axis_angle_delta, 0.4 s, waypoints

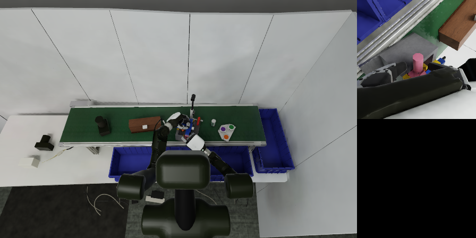R 375 -18 90, 64 47 -61, 19 68 71, 35, tips -6 120 172, -8 174 178, -15 118 112, -34 121 109, -54 124 107. L 462 -38 125, -21 -82 -53, 97 -25 0, 22, tips 5 131 166, 8 174 170, 20 125 109, 38 127 108, 58 129 106. Camera -161 9 1270, 51 2 -86, -1 -100 -2

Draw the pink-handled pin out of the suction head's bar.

right position: 0.4 0.6 -0.4; rotation: -0.57 -0.57 0.59 0.7; gripper: 3.2; thumb: 0.0 0.1 0.0; index: 0.0 0.0 0.0
left position: -0.1 -0.1 0.0; rotation: 0.86 0.38 0.35 0.6; gripper: 0.1; thumb: 0.0 0.0 0.0; index: 0.0 -0.1 0.0
